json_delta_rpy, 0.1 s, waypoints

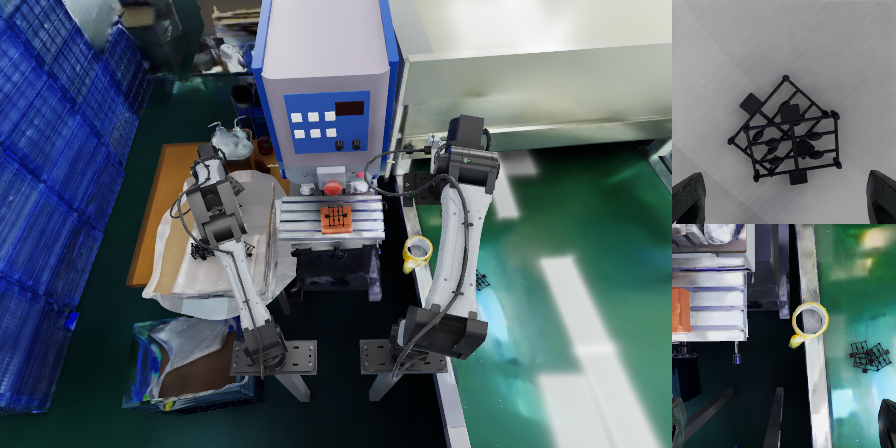R 273 -206 477, 46 0 -89, -1 -100 0, 98. L 501 370 140, 21 16 -97, 73 -68 5, 81. Camera -180 -4 1106, 52 1 -85, -1 -100 -1

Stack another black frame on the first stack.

{"right": {"position": {"x": -0.1, "y": 0.1, "z": 0.0}}, "left": {"position": {"x": 7.8, "y": -0.4, "z": -2.8}, "rotation": {"roll": 1.9, "pitch": 0.7, "yaw": 7.6}, "grip": 0.83}}
